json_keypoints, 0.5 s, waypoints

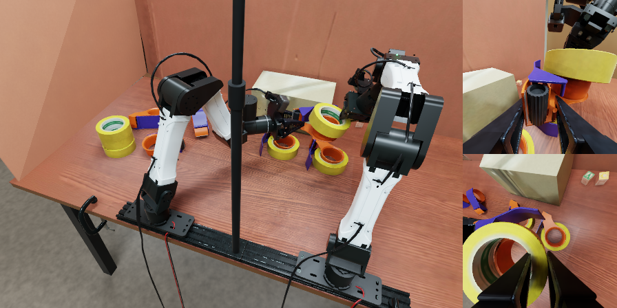R 403 -193 227, 35 39 -85, 36 -90 -26, 22. L 400 -52 187, 52 -86 0, -86 -52 -1, 41. Camera -396 -123 733, 70 26 -67, 35 -94 0
{"right": {"points": [360.7, -239.7, 329.0, 395.3, -174.5, 232.1, 410.3, -211.9, 221.3]}, "left": {"points": [337.6, 50.7, 187.2, 373.8, -67.6, 186.9, 425.7, -36.2, 187.5]}}

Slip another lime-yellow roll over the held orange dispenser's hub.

{"right": {"points": [357.6, -215.4, 333.3, 397.3, -179.0, 225.6, 404.2, -197.6, 223.7]}, "left": {"points": [337.7, 50.7, 187.7, 390.9, -57.4, 188.0, 408.0, -47.1, 188.2]}}
